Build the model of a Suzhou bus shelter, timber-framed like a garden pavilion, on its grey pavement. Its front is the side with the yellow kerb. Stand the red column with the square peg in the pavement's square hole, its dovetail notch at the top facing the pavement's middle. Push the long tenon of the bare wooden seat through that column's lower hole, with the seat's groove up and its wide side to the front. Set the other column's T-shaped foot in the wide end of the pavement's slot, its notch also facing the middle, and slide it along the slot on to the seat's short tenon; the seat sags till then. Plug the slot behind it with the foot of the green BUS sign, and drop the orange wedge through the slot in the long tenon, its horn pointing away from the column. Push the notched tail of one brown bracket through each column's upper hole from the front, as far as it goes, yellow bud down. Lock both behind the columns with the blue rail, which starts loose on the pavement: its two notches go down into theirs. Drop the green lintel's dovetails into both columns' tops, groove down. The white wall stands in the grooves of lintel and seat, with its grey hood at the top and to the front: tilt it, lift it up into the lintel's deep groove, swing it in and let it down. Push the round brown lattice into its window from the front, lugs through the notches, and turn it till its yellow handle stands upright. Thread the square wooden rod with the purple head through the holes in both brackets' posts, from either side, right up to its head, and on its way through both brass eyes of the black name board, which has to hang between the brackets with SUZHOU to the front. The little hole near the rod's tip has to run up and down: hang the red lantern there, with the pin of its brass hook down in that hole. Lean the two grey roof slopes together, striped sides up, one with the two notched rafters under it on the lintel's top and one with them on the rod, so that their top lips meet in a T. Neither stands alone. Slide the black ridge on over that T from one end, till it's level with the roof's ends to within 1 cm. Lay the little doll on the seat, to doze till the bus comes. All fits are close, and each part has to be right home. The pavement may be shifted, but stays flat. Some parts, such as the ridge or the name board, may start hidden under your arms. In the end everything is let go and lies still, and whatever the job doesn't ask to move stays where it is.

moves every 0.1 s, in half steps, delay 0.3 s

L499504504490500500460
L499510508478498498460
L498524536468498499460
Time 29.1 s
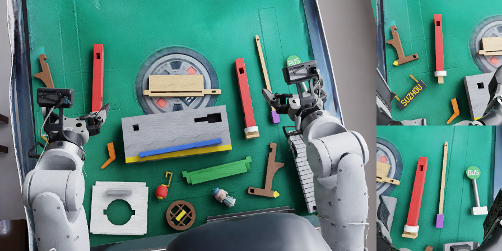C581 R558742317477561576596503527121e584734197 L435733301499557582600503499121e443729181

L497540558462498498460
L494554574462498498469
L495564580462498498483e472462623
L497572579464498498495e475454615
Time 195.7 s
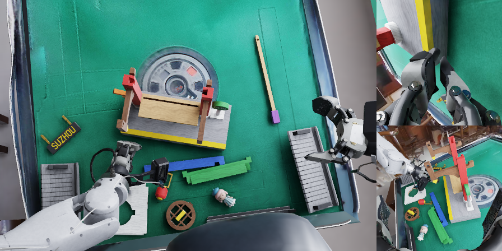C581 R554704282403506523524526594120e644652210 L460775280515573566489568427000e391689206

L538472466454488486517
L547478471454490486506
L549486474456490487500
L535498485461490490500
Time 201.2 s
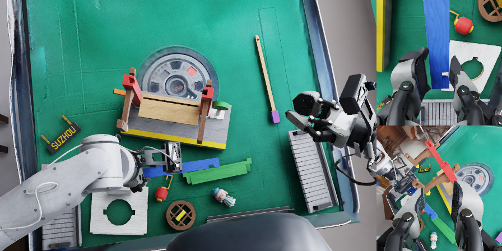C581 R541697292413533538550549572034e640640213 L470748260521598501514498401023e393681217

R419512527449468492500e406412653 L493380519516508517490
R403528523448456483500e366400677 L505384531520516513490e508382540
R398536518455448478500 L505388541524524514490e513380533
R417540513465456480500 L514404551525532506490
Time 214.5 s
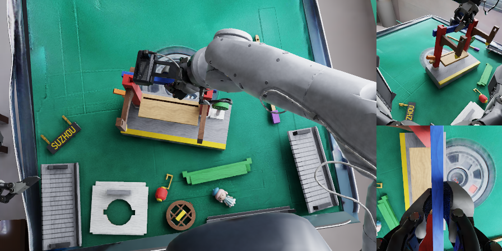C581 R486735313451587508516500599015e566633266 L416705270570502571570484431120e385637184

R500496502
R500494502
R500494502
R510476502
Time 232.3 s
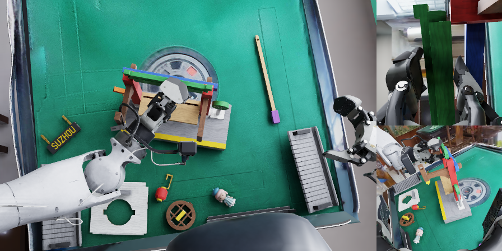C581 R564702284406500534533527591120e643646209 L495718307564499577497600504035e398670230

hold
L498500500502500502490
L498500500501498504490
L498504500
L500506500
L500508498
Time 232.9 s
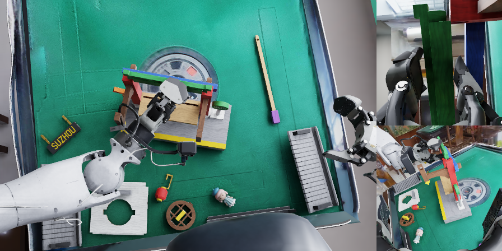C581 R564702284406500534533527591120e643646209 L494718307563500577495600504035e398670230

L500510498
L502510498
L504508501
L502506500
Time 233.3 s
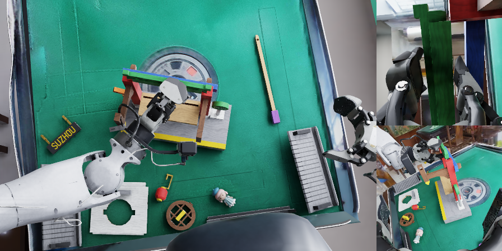C581 R564702284406500534533527591120e643646209 L494719307563500577495600504035e398670230

L500506502
L498506502
L498506500
L496506497
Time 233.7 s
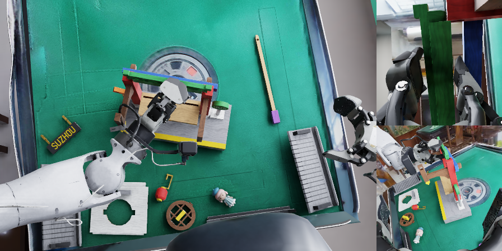C581 R564702284406500534533527591120e643646209 L494719307563500578494600504035e398670230

L496506497
L499506496
L501506494
L503506496
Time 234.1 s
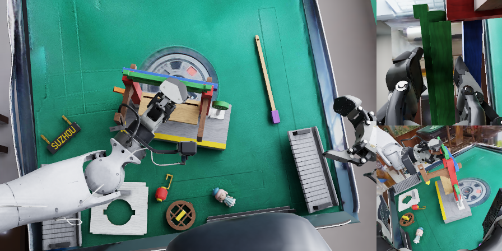C581 R564702284406500534533527591120e643646209 L494719307563500577494600505035e398670230

L505506497
L504506499
L504506501
L502506500
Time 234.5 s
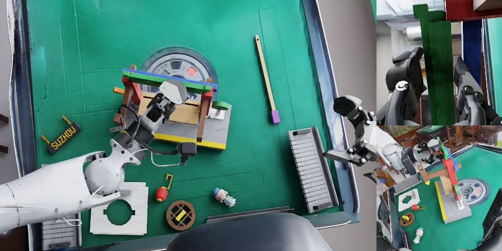C581 R564702284406500534533527591120e643646209 L494719307563500578494600505035e398670230

L500506498
L500510498
L500512498
L500512498
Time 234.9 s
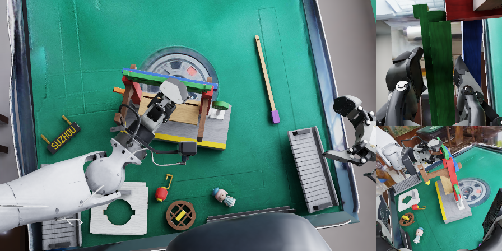C581 R564702284406500534533527591120e643646209 L494719307563500578495600505035e398671230

L500512498
L500512498
L500512498
L499512496
L499512496
L501512496
L501512496
L501512496
L499512496
L499512496
L501512496
L501512496
L501506496
L501502496
L500496498
L500492498
L500492498
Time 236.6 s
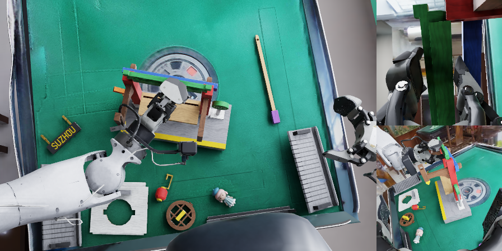C581 R564702284406500534533527591120e643646209 L494719307563500578495600505035e398670230

L502494498
hold
hold
hold
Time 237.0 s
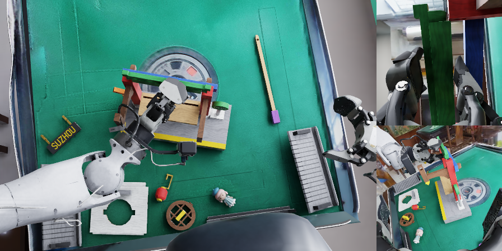C581 R564702284406500534533527591120e643646209 L494718307563501578494600504035e398670230

hold
L504500499
L504500499502502498490
L504502499
L502508500
L500510500
L500512500
L498510500
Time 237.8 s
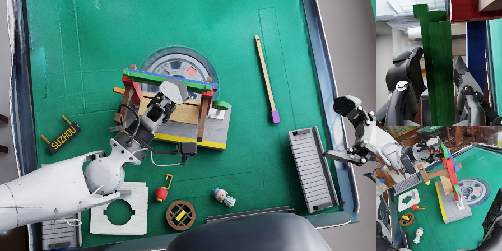C581 R564702284406500534533527591120e643646209 L494718307564499577495600505035e398670230

L496510499
L497510495
L499510494
L501510496
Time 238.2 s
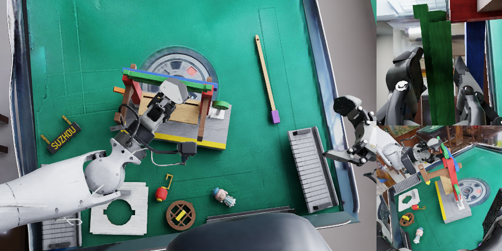C581 R564702284406500534533527591120e643646209 L494718307564498577495600506035e398670230

L503512496
L504512499
L504512501
L502512502
L500512502
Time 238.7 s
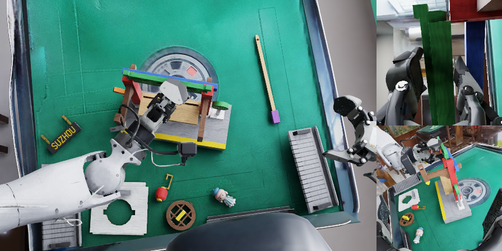C581 R564702284406500534533527591120e643646209 L495718307563498577495600506035e398671230

L498512500
L496512499
L495514495
L493514493
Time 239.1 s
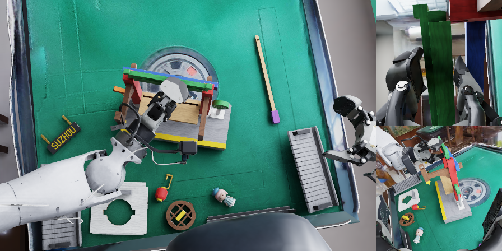C581 R564702284406500534533527591120e643646209 L495718308564498577496600506035e399671230

L497514495
L501512496
L500512498
L500514498
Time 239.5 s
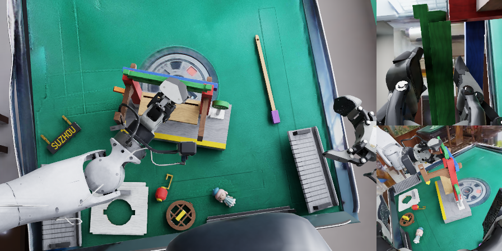C581 R564702284406500534533527591120e643646209 L494719307564498577495600506035e398671230

L500514500
L500514500
L498514498
L499514496
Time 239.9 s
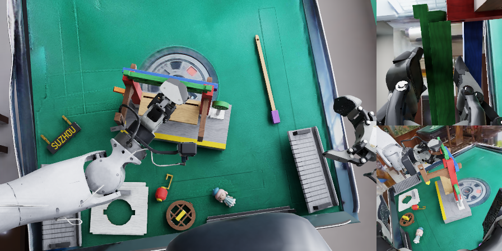C581 R564702284406500534533527591120e643646209 L495719307564498577495600506035e398671230

L499514496
L499514496
L499514496
L499514496
L499514496
L499514496
L499514496
L499514496
L498514498
L499508496
L499502496
L499500494500500500490
L499496496
L499494494
L500494490
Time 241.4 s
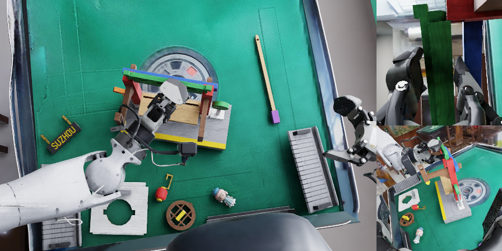C581 R564702284406500534533527591120e643646209 L494719307564499577495600506035e398671230

L500496490
L500498488
L498498488
L498500488
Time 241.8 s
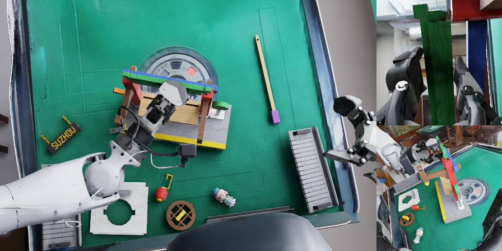C581 R564702284406500534533527591120e643646209 L494717305564498577496600506035e397670229

L498494486
L501490484
L500486486
L498486486
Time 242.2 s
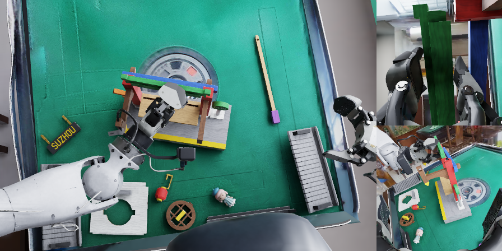C581 R564702284406500534533527591120e643646209 L494716303564498577495600506035e396669228

L500492490
L501498494
L501504496
L500504498
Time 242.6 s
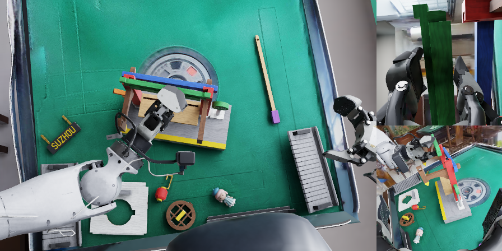C581 R564702284406500534533527591120e643646209 L493713301564498577496600506035e395668226

L500504498
L500504498
L500504498
L500504498
L500504498
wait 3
R491498503490502498460 L500496498500506510490
R483496503480504497460 L502490498503512519490
R455490503474502496460 L500468500505516529490
R432488507470502495460 L500460498504520537490
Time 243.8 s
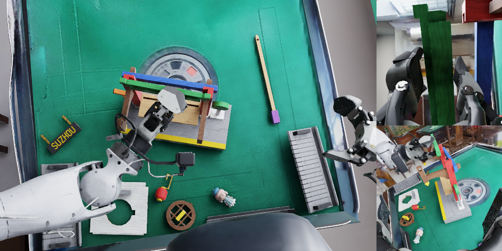C581 R564702285407501536534529589109e642644210 L494714301565501576492600506035e394666225

R407484509472502497460 L500440498507526546490
R397486510474502498473 L501434496508530552490
R391486509474500498489 L503430494510532552490
R391486511476500500500 L503436492509532554490
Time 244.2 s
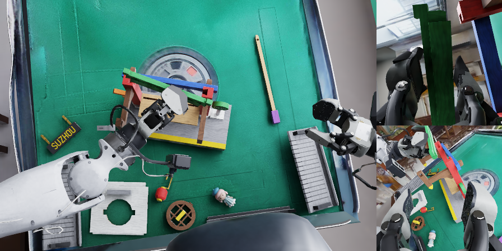C581 R550701288409513539540547579044e642643213 L494708299574523563462592512035e391654221

R396486514478500500500 L505450493509532554490e511446496
R405486513479500503500e493782491 L507460493509532554490e519450509
R418480519480504509500 L505480493507530554490
R409472522482504511500e432700542 L505490493509532554490
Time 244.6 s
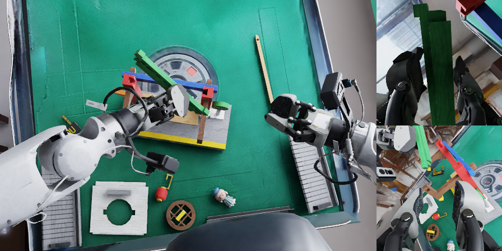C581 R530702291410526536544558568038e640664217 L495700296573551546434570527035e393641219

R420468517488500512500 L503510492509532556490
R445486513489500504500 L501522492507530556490
R472496510494500501500 L501536492505530556490
R488494502 L501542494505530554490
